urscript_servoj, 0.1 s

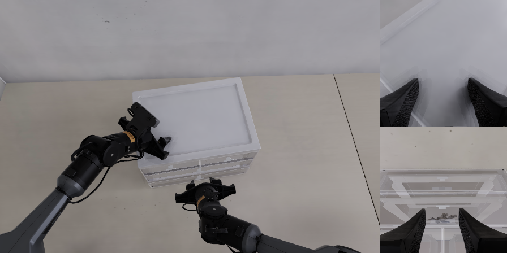R joints 70 85 -49 -43 45 -98, 241 -68 148, 59 7 -80, -13 99 -1, 46. L joints -32 90 -73 -15 37 22, 368 57 243, 51 -45 -74, -67 -74 -1, 68. Camera 55 -40 940, 43 1 -90, -2 -100 -2
servoj([1.2244, 1.4766, -0.8612, -0.7549, 0.7879, -1.7072]) # right
rq_move(136) # right
servoj([-0.5567, 1.5699, -1.2809, -0.2688, 0.6393, 0.3862]) # left
rq_move(81) # left

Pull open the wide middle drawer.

servoj([1.1473, 1.5523, -0.8732, -0.7944, 0.6933, -1.7047]) # right
rq_move(137) # right
servoj([-0.5575, 1.5819, -1.2783, -0.2677, 0.6573, 0.3905]) # left
